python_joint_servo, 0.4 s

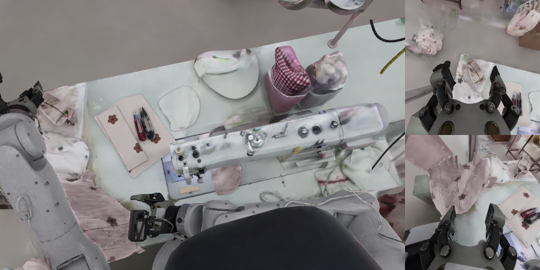R joints -59 -71 10 -109 -70 8 31, 231 204 108, 29 86 -43, 95 -29 8, 70. L joints 60 -78 -100 -95 82 4 -68, 578 412 201, 74 20 -64, 26 -97 0, 84. Camera 211 25 1006, 20 -4 -98, -22 -98 0
right.servo_j([-1.029, -1.231, 0.171, -1.900, -1.219, 0.140, 0.544])
right.gripper.move(0.070)
left.servo_j([1.042, -1.356, -1.751, -1.661, 1.432, 0.074, -1.194])
left.gripper.move(0.084)

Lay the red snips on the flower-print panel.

right.servo_j([-1.102, -0.979, 0.210, -2.129, -1.184, 0.174, 0.493])
left.gripper.move(0.085)
